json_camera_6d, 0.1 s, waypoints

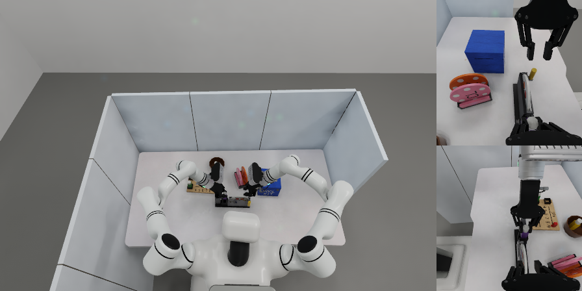R 138 231 1280, -48 49 73, 3 -82 57, 25. L 34 256 1349, 55 50 67, -3 82 -58, 20. Camera 1381, -2 -57 -82
{"right": {"position": [0.138, 0.231, 1.280], "rotation": [-0.874, -0.300, -0.382, 0.032, -0.821, 0.570], "gripper": 0.025}, "left": {"position": [0.034, 0.256, 1.349], "rotation": [0.833, -0.297, -0.467, -0.033, 0.816, -0.578], "gripper": 0.020}}

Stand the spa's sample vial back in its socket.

{"right": {"position": [0.138, 0.231, 1.280], "rotation": [-0.876, -0.296, -0.381, 0.030, -0.821, 0.569], "gripper": 0.026}, "left": {"position": [0.022, 0.220, 1.315], "rotation": [0.832, -0.299, -0.468, -0.022, 0.824, -0.566], "gripper": 0.000}}
